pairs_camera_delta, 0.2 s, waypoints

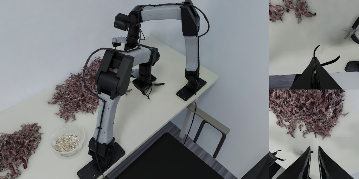R -31 -181 1077, -18 72 67, 1 -68 73, 21. L 47 14 985, 0 68 73, 76 -48 44, 3. Camera 787, 0 -69 -72

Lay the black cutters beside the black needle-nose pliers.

R: position x=+37 y=-25 z=+12 rotation rx=+1.3 ry=+4.8 rz=+5.9 grip=-1 | L: position x=+25 y=-14 z=+15 rotation rx=-1.0 ry=-1.0 rz=-0.2 grip=-3
